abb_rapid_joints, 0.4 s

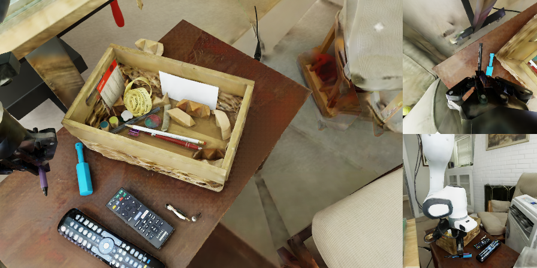R joints -26 35 -4 -154 -18 189 14, 308 -152 74, -2 2 -100, 43 90 1, 9. Camera 641 -85 545, -31 33 -89, 74 68 -1
MoveAbsJ [-26.2,34.9,-4.1,-154.4,-17.7,189.4,13.7], vmax, fine, tool0;
g_MoveTo 9.2;

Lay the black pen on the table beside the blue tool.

MoveAbsJ [-24.1,46.5,-5.5,-146.8,-17.1,194.5,13.6], vmax, fine, tool0;
g_MoveTo 0.0;
